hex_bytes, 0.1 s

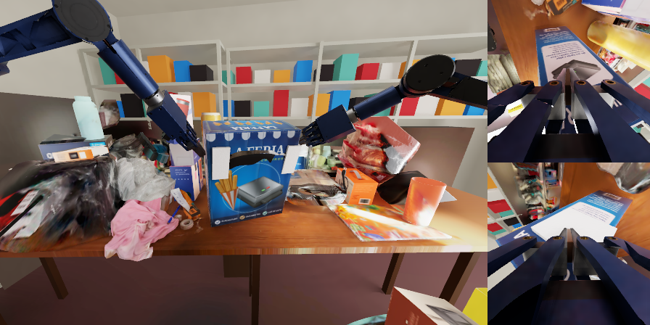R 186 101 573, -68 53 50, 21 80 -56, 0. L -133 104 475, 33 76 56, -24 -50 83, 0. Base. Camera 401, 0 28 96, 100 1 0

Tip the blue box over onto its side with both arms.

7DF8347CD7F57FF803FFF7F07B97E38158067F2FFF800800800
